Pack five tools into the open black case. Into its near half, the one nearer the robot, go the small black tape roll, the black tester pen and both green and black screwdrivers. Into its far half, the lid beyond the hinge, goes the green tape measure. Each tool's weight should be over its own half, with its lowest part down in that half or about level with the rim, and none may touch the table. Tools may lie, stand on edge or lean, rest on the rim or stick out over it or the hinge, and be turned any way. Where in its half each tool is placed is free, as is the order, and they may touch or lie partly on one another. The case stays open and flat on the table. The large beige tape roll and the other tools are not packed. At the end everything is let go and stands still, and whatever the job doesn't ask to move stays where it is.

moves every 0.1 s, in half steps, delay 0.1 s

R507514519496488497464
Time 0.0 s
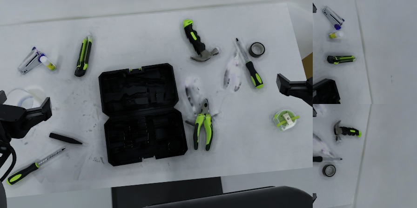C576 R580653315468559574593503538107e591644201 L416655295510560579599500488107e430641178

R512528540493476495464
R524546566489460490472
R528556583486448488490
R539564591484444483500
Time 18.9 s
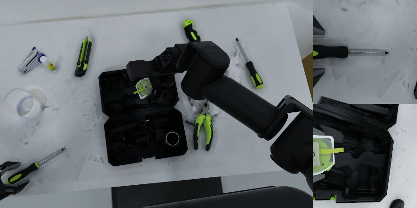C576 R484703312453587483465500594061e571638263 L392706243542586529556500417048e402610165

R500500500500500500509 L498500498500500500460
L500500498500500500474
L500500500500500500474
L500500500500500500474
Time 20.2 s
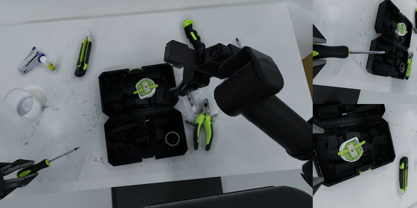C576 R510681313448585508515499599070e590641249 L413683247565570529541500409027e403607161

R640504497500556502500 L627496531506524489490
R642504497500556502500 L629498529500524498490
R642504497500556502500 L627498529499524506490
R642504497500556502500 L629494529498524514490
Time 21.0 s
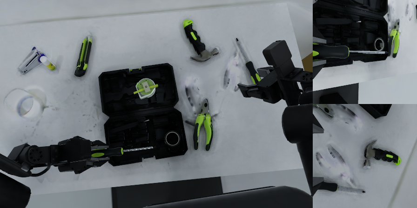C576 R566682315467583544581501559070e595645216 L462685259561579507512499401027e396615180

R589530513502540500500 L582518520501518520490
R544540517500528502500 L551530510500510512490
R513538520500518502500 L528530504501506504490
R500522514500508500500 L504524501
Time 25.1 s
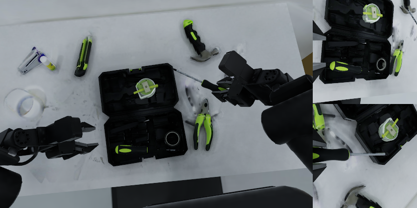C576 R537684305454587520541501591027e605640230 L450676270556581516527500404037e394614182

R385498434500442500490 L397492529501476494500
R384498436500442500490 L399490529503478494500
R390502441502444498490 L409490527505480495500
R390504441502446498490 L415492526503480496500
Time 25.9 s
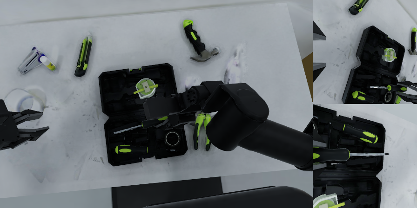C576 R496688282452586485471500596027e594640250 L417673279555577532550500414037e397615177

R500528498 L481496507
R503510496 L491498505
hold
hold
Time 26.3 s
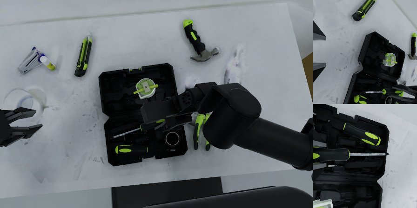C576 R495692282453587484468500595027e593640250 L413672280555576533552500414037e397616178

hold
R500520498
R500540498
R503546496
R500542498
R500530498
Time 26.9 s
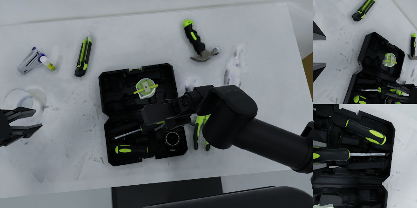C576 R495699282452586484468500595027e593641248 L413672280555576534552500414037e397616178

R501522496
R498512498
R498506498
hold
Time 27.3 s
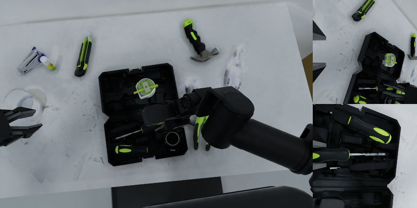C576 R495703282452586484468500595027e592641247 L413672280555576534552500414037e397616178

hold
R500500498500500500514
R500500498500500500511
R500500498500500500509
hold
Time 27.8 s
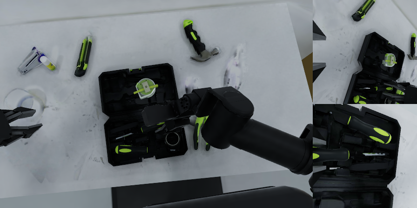C576 R495703282452586484468500595035e592641247 L413672280555576534552500414037e397616178

hold
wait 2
R500472500
R500446500
R513410508499498506500
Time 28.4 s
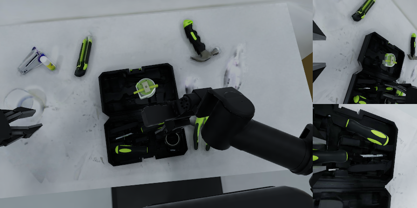C576 R495699281453586483468501595036e593641247 L413672280555576534552500414037e397616178

R526390516499500510500
R562402532500502512500
R587422537498500512500
R597458539499502508500
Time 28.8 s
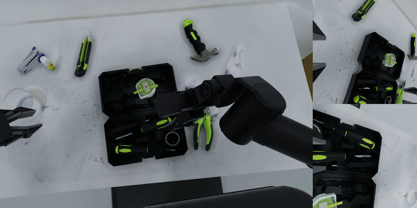C576 R503680284446582481467501594036e601637248 L413672280555576534552500414037e397616178

R588476535499502508500
R569490525
R555496522500502502500
R527498510
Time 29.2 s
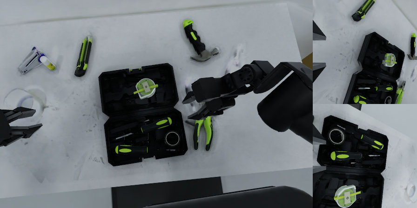C576 R518675289442579480467500594036e613630244 L413672280555576534552500414037e397616178

R513502506
hold
hold
hold
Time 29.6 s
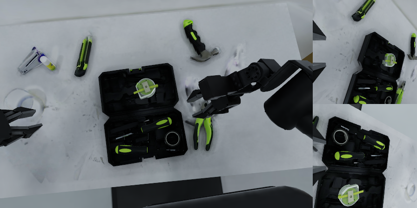C576 R520675290442579480467500594036e615629243 L413672280555576534552500414037e397616178

hold
hold
hold
hold
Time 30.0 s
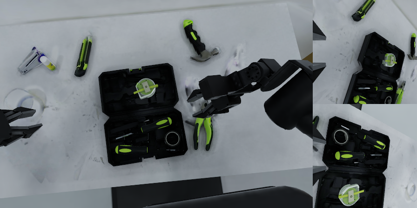C576 R520675290442579480467500595036e615629243 L413672280555576534552500414037e397616178

hold
hold
hold
hold
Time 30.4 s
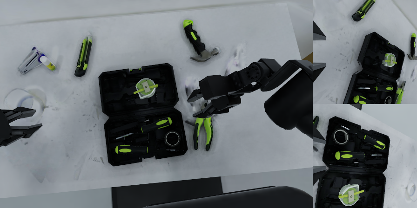C576 R520675290442579480467500595036e615629243 L413672280555576534552500414037e397616178

hold
hold
hold
hold
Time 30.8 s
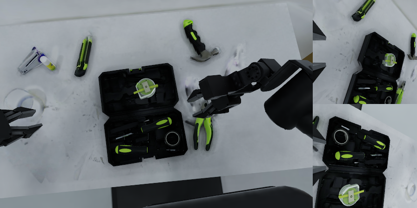C576 R520675290442579480467500594036e615629243 L413672280555576534552500414037e397616178

done
